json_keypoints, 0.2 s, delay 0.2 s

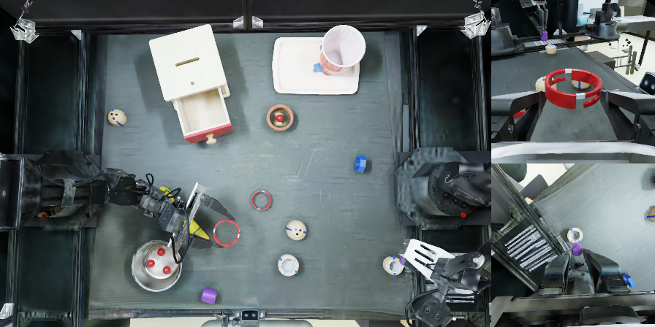R -168 -368 91, -20 12 -97, 53 85 0, 23. L -95 51 103, -42 -90 -14, -91 42 0, 56. Camera 3 -6 849, 8 1 -100, 0 -100 -1
{"right": {"points": [-143.8, -382.6, 207.6, -179.2, -385.9, 91.0, -156.5, -349.6, 91.0]}, "left": {"points": [-44.3, 158.6, 119.7, -129.2, 67.0, 103.5, -59.9, 34.7, 103.2]}}

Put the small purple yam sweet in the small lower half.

{"right": {"points": [-161.8, -374.5, 204.8, -192.9, -366.5, 88.7, -182.4, -349.5, 88.8]}, "left": {"points": [-44.2, 158.7, 119.7, -111.1, 58.7, 103.4, -78.0, 43.3, 103.3]}}
